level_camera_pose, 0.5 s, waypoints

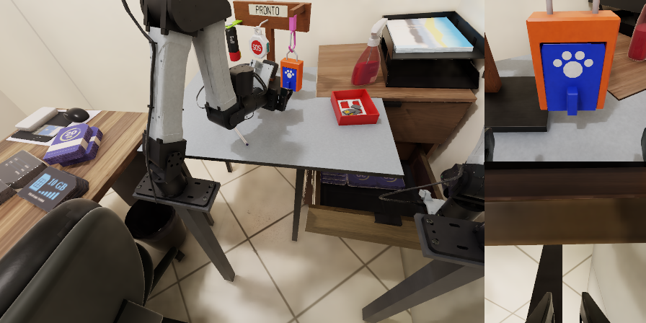R 419 651 238, -2 100 -8, 97 0 -24, 20. L 59 371 650, 62 20 76, 77 2 -64, 98. Camera 438, -10 73 68, 99 14 0
R605663309498600492597500476020 L515593413562520576577502436098

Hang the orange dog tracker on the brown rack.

R609664325503599511597500476020 L515593413563519575577502436098
